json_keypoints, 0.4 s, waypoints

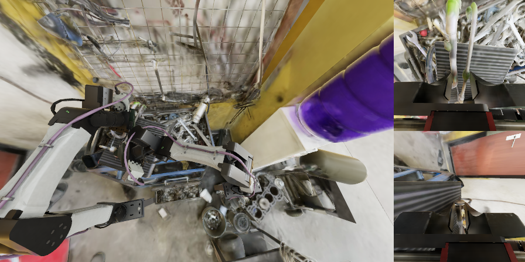R 225 253 187, -18 91 -38, 15 41 90, 24. L 351 212 195, 47 -19 -86, -34 -94 2, 44. Camera 50 -6 731, 40 -15 -90, -17 -98 8
{"right": {"points": [246.9, 144.3, 232.9, 221.8, 244.2, 167.5, 228.5, 262.1, 207.3]}, "left": {"points": [294.5, 235.3, 298.1, 339.7, 182.1, 195.4, 361.6, 242.5, 193.8]}}

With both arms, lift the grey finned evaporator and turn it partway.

{"right": {"points": [239.6, 137.4, 256.5, 225.9, 246.8, 208.1, 229.0, 253.6, 226.7]}, "left": {"points": [296.9, 223.7, 320.0, 354.1, 182.1, 222.6, 362.6, 200.2, 221.9]}}
